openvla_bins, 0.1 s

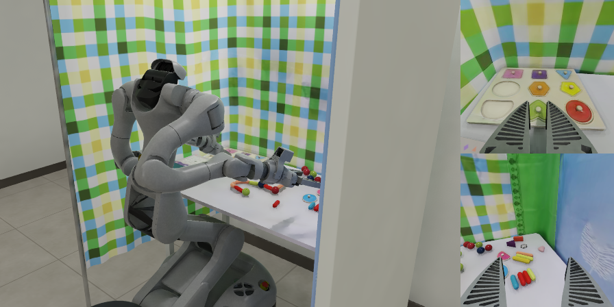R 310 100 1619, 81 17 56, 50 31 -81, 119. L -20 9 2215, 46 28 84, 83 19 -52, 32. Camera 825, 0 -94 -34

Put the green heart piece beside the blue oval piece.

128 128 128 128 128 128 253 131 133 134 128 128 128 73
